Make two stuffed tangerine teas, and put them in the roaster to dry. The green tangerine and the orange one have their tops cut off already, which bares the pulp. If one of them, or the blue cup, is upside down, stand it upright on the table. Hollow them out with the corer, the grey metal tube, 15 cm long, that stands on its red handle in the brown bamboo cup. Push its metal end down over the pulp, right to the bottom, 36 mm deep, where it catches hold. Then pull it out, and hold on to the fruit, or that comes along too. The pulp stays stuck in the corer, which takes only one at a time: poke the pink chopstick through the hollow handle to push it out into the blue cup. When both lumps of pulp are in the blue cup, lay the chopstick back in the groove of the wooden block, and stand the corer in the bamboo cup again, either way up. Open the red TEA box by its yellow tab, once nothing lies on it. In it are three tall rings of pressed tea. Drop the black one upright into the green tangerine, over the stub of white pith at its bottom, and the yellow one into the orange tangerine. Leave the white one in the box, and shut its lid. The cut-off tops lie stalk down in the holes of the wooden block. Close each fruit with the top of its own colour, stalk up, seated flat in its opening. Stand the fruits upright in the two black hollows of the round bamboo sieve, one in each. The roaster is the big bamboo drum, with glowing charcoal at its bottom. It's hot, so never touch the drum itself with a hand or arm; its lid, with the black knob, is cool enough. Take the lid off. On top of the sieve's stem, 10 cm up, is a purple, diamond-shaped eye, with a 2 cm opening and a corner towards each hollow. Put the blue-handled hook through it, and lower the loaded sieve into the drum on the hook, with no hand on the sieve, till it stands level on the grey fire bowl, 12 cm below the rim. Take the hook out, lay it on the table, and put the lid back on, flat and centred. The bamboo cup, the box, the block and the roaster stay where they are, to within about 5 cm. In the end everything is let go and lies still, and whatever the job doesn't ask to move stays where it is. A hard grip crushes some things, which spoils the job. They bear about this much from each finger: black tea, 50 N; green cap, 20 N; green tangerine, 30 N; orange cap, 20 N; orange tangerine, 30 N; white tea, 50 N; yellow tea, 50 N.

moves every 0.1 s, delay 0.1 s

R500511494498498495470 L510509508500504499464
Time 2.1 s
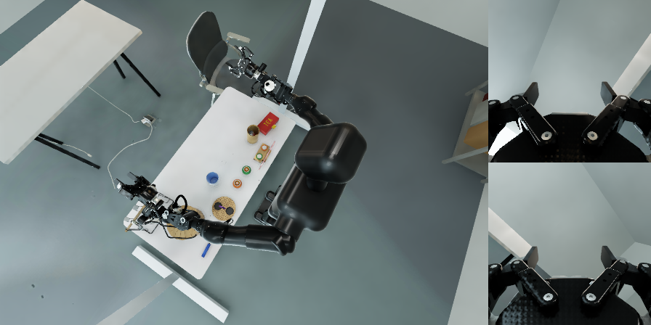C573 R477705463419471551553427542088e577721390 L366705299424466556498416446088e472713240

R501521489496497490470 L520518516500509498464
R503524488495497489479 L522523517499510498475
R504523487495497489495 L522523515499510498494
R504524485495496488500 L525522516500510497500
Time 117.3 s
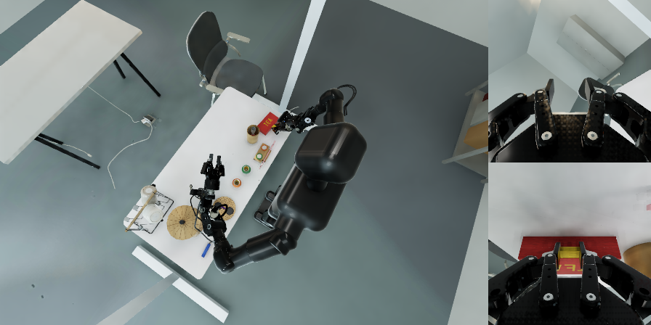C573 R550818415454581536437500422029e607709396 L462730331509479597437423489048e480724214

hold
hold
R499492501499500499500
R497484503498500498500
R492475506498500497500
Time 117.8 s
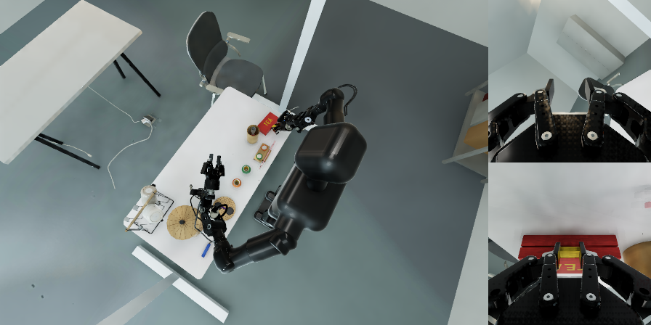C573 R550816415455582535438500422029e607707396 L462730331509479597437423489048e480724214

R489470509498500496500
R484469513497500497500
R481471515497500497500
R477474519498500497500
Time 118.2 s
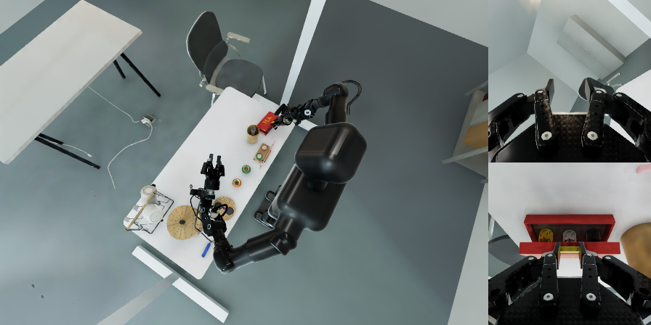C573 R546806417461587531438500422029e607700397 L462730331509479597437423489048e480724214

R474476521498500497500
R472481522498500497500
R472486521498500497500
R482492513
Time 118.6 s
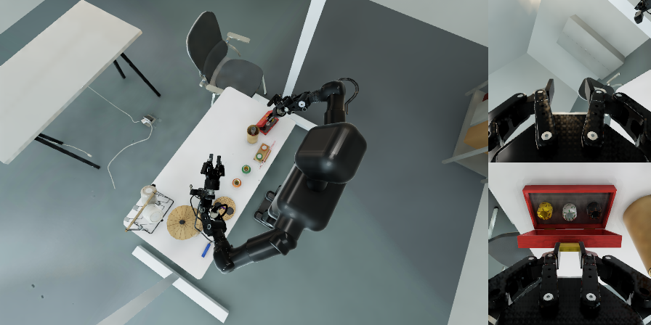C573 R538799425466590526438500422029e603697398 L462730331509479597437423489048e480724214

R485496511499500499500
R484498512498500498500
R483499513499500498500
R490500507
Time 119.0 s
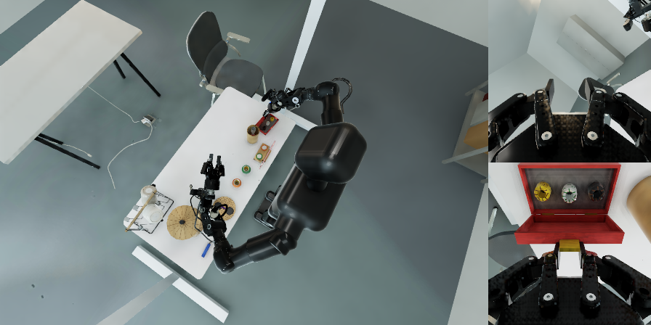C573 R531797430468592524438499422029e597699398 L462730331509479597437423489048e480724214

R492501505499500499500
R492502505
R492502506499500499500
R496502503
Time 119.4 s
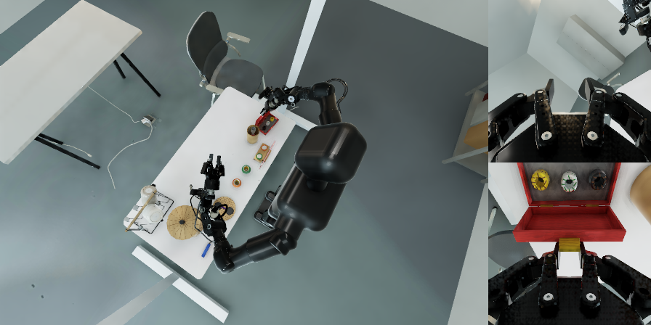C573 R528797433470592523437499422029e592700398 L462730331509479597437423489048e480724214

R496502502500500498500
R496502503
R495503503499500499500
R495503503
